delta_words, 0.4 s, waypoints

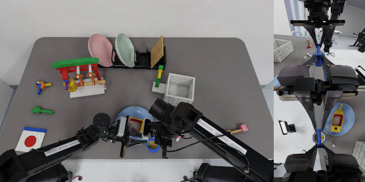R 92 691 137, -19 97 -12, 13 15 98, 14. L 36 703 141, 98 17 -14, -12 -14 -98, 14. Camera 880, 1 89 45, 100 -1 0

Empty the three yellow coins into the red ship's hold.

R right 0 tipaway 0 open 22 L down 1 away 2 ccw 1 close 14
